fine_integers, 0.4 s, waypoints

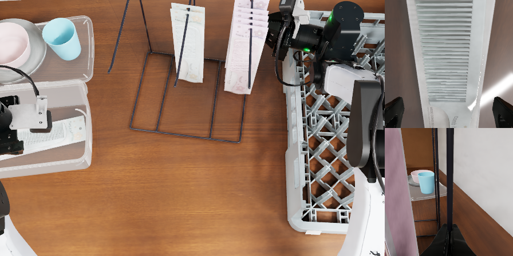R 543 -125 172, 35 93 0, 93 -35 3, 4. L 368 393 41, 1 0 -100, -99 -17 -1, 76. Camera 32 25 892, 36 -2 -93, -5 -100 0
54344,-12508,17234,-14637,-10447,-14915,420,36756,39284,4144,-23936,20233,-135,7595

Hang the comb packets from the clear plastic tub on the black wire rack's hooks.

54337,-12512,17237,-14628,-10460,-14920,0,36638,39175,2389,-23889,20196,-37,7612
